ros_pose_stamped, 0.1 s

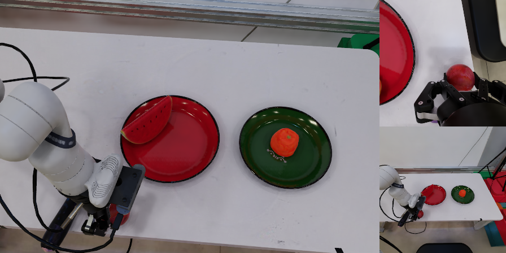R 267 83 27, 5 -13 -99, -95 -32 0, 59. Camera 178 -181 801, 41 29 -87, 58 -82 0
pose: {position: {x: 0.2671, y: 0.0833, z: 0.0271}, orientation: {x: 0.812, y: -0.580, z: 0.058, w: 0.041}}
gripper: {position: 0.0590}

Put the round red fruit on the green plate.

pose: {position: {x: 0.2721, y: 0.0796, z: 0.0375}, orientation: {x: 0.812, y: -0.580, z: 0.057, w: 0.041}}
gripper: {position: 0.0180}
